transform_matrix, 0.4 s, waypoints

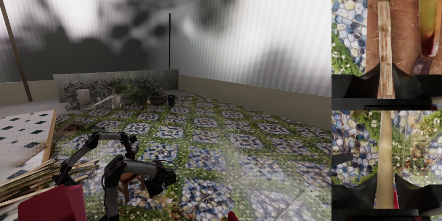R 260 -391 358, 17 53 -83, 94 -33 -1, 38. L 474 62 276, 1 -56 -83, -100 -1 0, 25. Camera -270 -903 1171, 75 58 -33, 61 -79 0
right matrix: 0.281 0.944 0.173 0.260 0.780 -0.330 0.531 -0.391 0.559 -0.014 -0.829 0.358; gripper: 0.038
left matrix: 0.011 -1.000 0.007 0.474 -0.826 -0.013 -0.563 0.062 0.563 0.000 -0.826 0.276; gripper: 0.025

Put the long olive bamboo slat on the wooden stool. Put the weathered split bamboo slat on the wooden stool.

right matrix: 0.281 0.944 0.174 0.261 0.780 -0.330 0.532 -0.391 0.560 -0.014 -0.829 0.359; gripper: 0.000
left matrix: 0.013 -1.000 -0.004 0.472 -0.827 -0.009 -0.563 0.062 0.563 0.011 -0.827 0.274; gripper: 0.000
